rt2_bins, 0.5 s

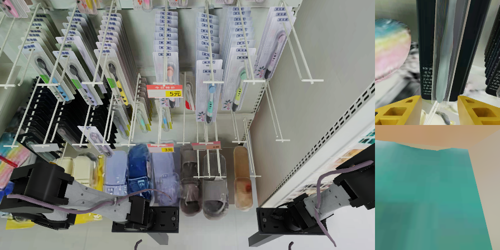R 270 -508 789, 83 -1 -56, -2 -100 -2, 94. L 157 579 533, 92 36 -14, 37 -93 7, 31. Camera -151 80 1371, 49 2 -87, 1 -100 -2

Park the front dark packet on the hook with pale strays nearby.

0 128 128 128 128 128 128 0 97 106 188 123 122 144 171
